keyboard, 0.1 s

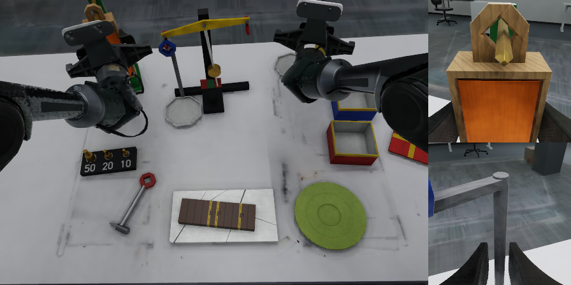R 198 460 576, 30 24 92, 95 1 -31, 16. L -250 410 509, -30 15 94, 95 -4 31, 59. Camera 569, -6 85 52, 100 7 0

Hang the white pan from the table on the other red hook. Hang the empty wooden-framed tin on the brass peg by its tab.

R> x1 L> a1 w2 x10
